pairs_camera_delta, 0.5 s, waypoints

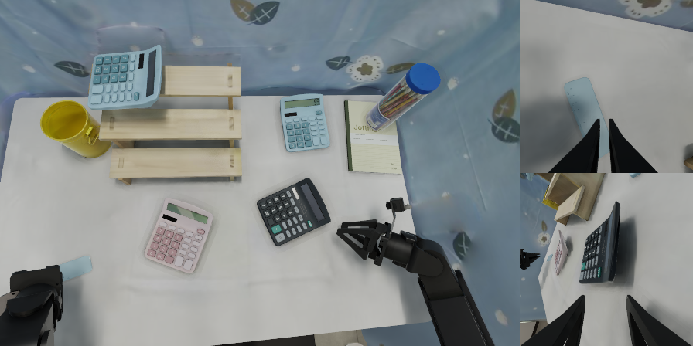R 195 131 613, -86 -24 44, 48 -13 87, 41. L -432 207 532, -54 -12 83, 5 -99 -11, 9. Camera 663, 8 -27 -96

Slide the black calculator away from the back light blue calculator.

R: position x=+0 y=-1 z=+0 rotation rx=+0.0 ry=+0.0 rz=+0.1 grip=+1 | L: position x=-1 y=+5 z=+24 rotation rx=+0.3 ry=+0.1 rz=+0.1
